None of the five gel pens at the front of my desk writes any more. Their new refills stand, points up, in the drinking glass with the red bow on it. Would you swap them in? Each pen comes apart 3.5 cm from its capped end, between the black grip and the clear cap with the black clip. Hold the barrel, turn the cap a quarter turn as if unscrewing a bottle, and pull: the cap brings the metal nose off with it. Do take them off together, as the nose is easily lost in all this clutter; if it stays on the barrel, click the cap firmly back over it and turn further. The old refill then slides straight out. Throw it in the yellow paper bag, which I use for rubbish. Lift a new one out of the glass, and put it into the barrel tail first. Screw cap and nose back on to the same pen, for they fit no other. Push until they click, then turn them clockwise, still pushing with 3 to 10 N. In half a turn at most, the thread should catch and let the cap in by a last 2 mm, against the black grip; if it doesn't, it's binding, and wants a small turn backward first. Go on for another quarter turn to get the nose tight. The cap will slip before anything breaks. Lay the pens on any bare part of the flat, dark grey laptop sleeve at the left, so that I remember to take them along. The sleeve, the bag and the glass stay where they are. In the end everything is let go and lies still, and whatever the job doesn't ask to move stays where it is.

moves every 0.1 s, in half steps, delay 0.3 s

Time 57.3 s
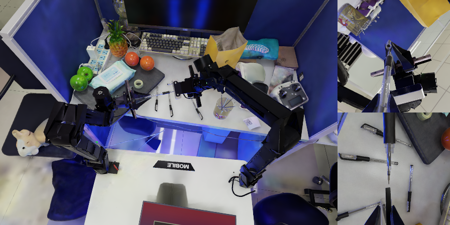C562 R519682374456583534477453585009 L484677365597500526483425564008

R499492506
R499492506
R498496504
R500498504
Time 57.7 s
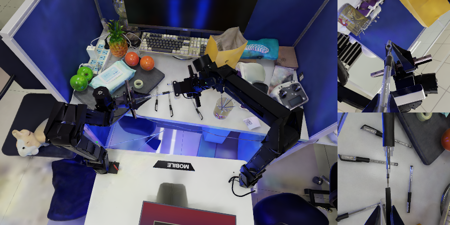C562 R518681375456583534477453585009 L484677365597500526483425564008

R500498504
R498498502
hold
hold
hold
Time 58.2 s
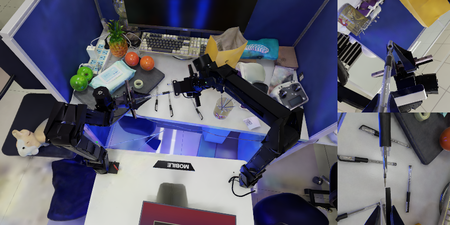C562 R518681375456583534478453585009 L484677365597500526483425564008

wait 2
R498502498
R494502497
R492502495
R487502493
R484502495
R482502496
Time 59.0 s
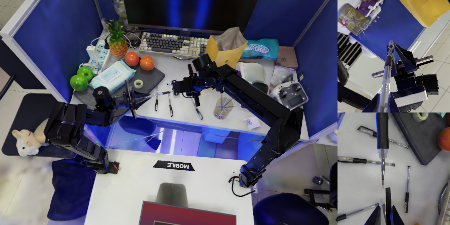C562 R517681375456583535478452585009 L484677365597500526483425564008

R484500495
R490500497
R490500497
R488500497
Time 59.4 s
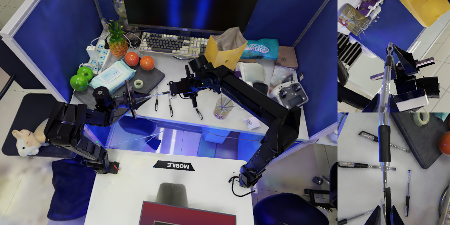C562 R514681374456583534478453585009 L484677365597500526483425564008

R490500497
R492500497
R492500497
R492500499
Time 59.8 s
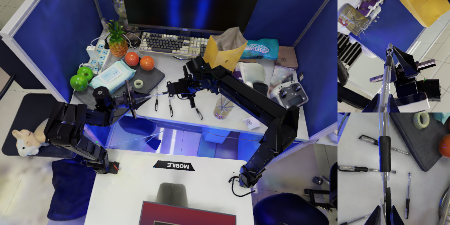C562 R512681373456583535478453585009 L484677365597500526483425564008

R496500500
hold
hold
hold
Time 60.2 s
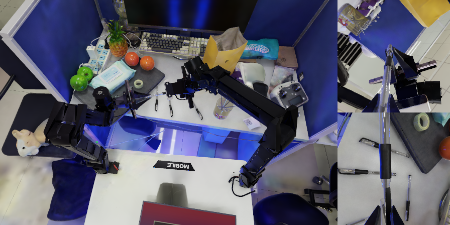C562 R511681373456583535478453585009 L484677365597500526483425564008

R494500497
R486498495
R479498494
R479498494
R473494488498496504491
R464490483499492508491
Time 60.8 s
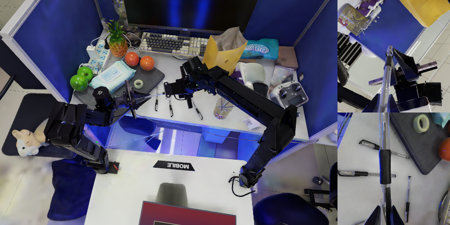C562 R509681373456583535478452585009 L484677365597500526483425564008

R450486474495486516491
R437482467494480521491
R439480467494480523491
R437478465494478525491
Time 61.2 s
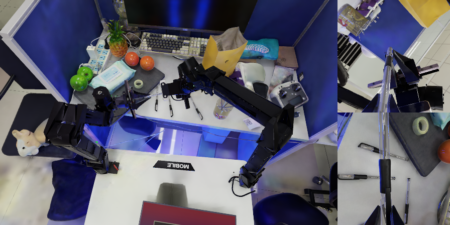C562 R507681372457583536478452585009 L483677365596500526483425564008

R428474460494474527491
R426474458494474529491
R428474458492474527491
R428474458492474527491 L504500498
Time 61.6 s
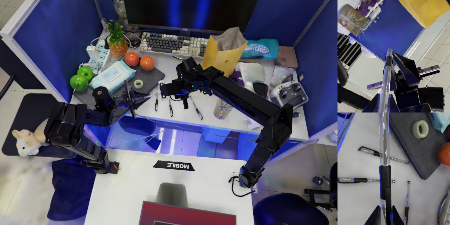C562 R506681372456583535478452585009 L483677365596500527483425564008

R430474456492474527491 L504500498
R430474456492474527491 L506500498
R438476459494476525491 L506500498
R445478462494478523491 L506500498
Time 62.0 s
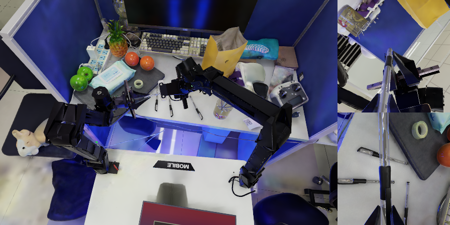C562 R505681372456582535478452585009 L483677365596500527482425564008

R449480466494480521491 L506500498
R453480468494482519491 L506498498
R459482471495484516491 L506500498
R464484473495486514491 L506500498
R466486475495486514491 L506498498
R466484475495486514491 L506498498
R466484475495486514491 L504498498
R466484475495486514491 L504498498
R464484475495486514491 L504498498
R464484475495486514491 L504498498
R466484475495486514491 L504498498
R466484475495486514491 L504498498
R464484475495486514491 L504498498
R459482471493484517491 L504498498543502512492
R455480468494484519491 L504498498586502523492
R453480468494484519491 L504498498578502522492
R455480470494484519491 L504498498590502525492
R455480470494484519491 L504498498609502529492
R455480470494482519491 L504498500629502533492
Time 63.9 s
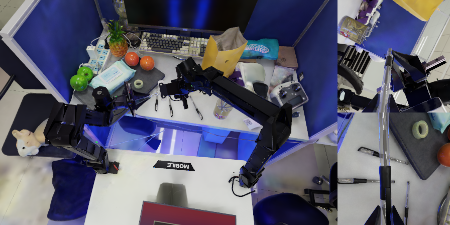C562 R506681372456583535478452585009 L483678365596500527489410541008

R455480470494484519491 L504498500635502535492
R455482470494484519491 L504496500637502535492
R455482470494484519491 L504496498637502535492
R457482469493484517491 L504496498637502535492
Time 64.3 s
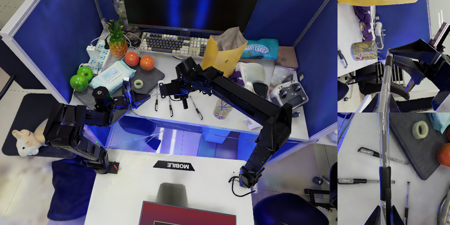C562 R505681372456583535478452585009 L483679365596500526509405469008

R457482469493484517491 L504496498640502537492
R459484469493484517491 L504494498594502524492
R459484469494484519491 L506496498545502510492
R459484471494484519491 L506496498514502503492
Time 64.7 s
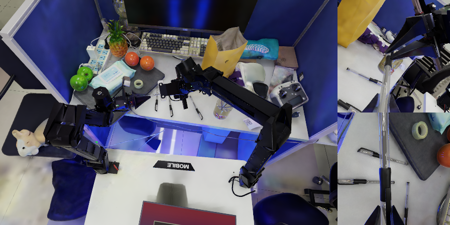C562 R505681372456583535478452585009 L483680365596500526524460412008

R459484471491484517491 L506496496508502501492
R457486469491484517491 L506496496506502501492
R459486469491484517491 L506496496
R459488471491484517491 L506498496
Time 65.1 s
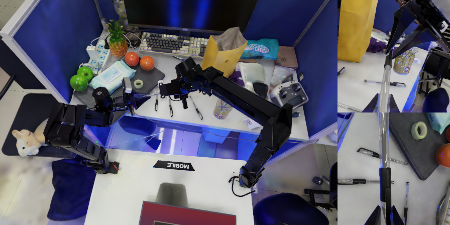C562 R505680372456582536478451585009 L483679365596500526526478406008

R459488471491484517491 L506498498
R457488469491484517491 L506498496
R461488471491484517491 L506498496549504512492
R464490473491486515491 L506498498594504524492
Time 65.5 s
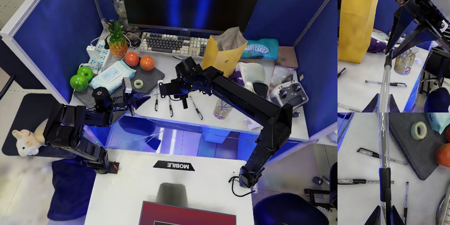C562 R505680372456582536478451585009 L483679365596500527526479406008

R462490473491486515491 L506498498625502534492
R462488473491486517491 L504498496633502535492
R462488473491486517491 L504498496636502537492
R462488473491486517491 L506498496638504537492
R462488473491486517491 L506500496636504537492
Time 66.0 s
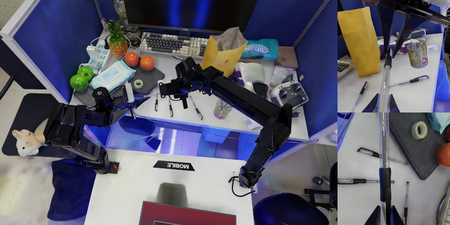C562 R505680372456583535478452585009 L483679366596500527524542412008

R462488473491486517491 L506500496636504537492
R462488473491484517491 L506500496588504523492
R462488473491484517491 L506500496541504511492
R462486473493484517491 L506500496512504503492
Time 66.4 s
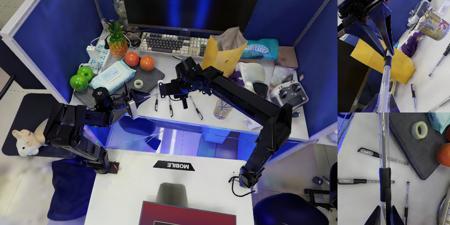C562 R505680372456583535478452585009 L483679367596501527507596472008

R462486473493484517491 L505500494504504502492
R462486473493484517491 L505500494
R462486473491484517491 L506500496
R462486473493484517491 L506500496
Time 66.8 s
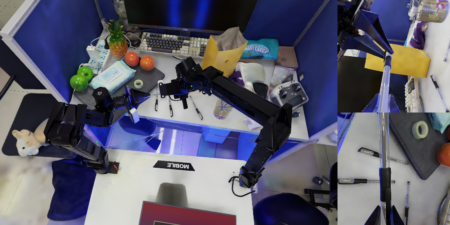C562 R505680372456583535478452585009 L483679367596501527502599489008

R462486473493484517491 L506500496
R481492488497492508515 L506500496
R502498500500500500515 L504500496
R518494502500500500512 L504500496459504489492
R551496512501506494500 L500500498418502479492
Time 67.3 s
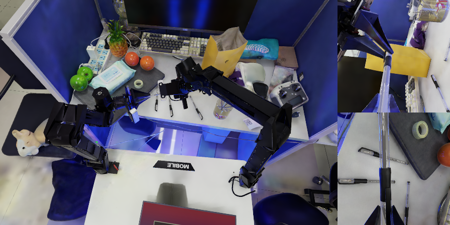C562 R505680372456583535478452585010 L483678367596501527502599490008

R563492509501504494500 L500500498391500471492
R563492505 L500500498383500470492
R563494505500502494500 L500500498381500470492
R562498503498504494500 L500500500381500470492
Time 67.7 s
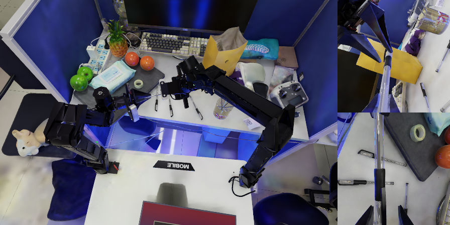C562 R508678372454581535479451585023 L483679366597501525511588454008

R544508500494514499500 L498500500381500468492
R528516498490526501500 L498498502381500468492
R508524499488536503500 L483504507420494483492
R496528502488544503500 L465510511460488499492
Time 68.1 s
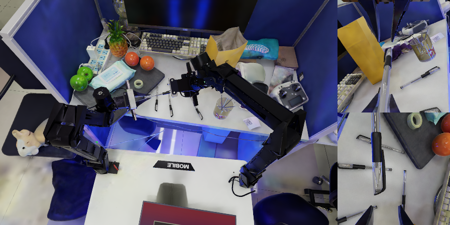C562 R516676373454581536481452585023 L484679366597500525523532408008

R490528503488544503500 L443518519483482511492
R492530505488542503500 L434526524487480517492
R500526504492536501500 L443526519489484515492
R500526506492534501500 L443526515489484515492
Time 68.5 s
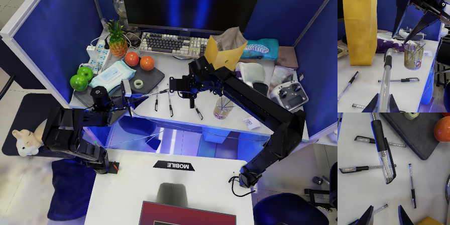C562 R514679372459582540502457590023 L478680367595505532532497405008

R497528506492536501500 L437526517489484517492
R498526504492534501500 L441522517491484515492
R497520506492534503500 L441524517491484515492
R497520508492536503500 L433524520491480517492
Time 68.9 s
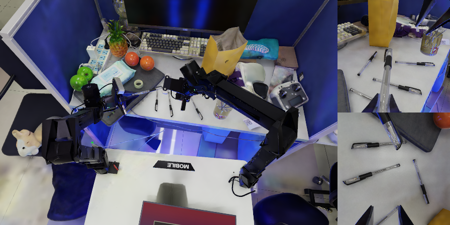C562 R511682372464583542518462591023 L468685371590516541543494410008

R497520506494534500500 L439522519491482517492
R498522504494534500500 L439524517489482517492
R499522506492536501500 L434524522489482517492
R500522506492534501500 L439522519491482515492
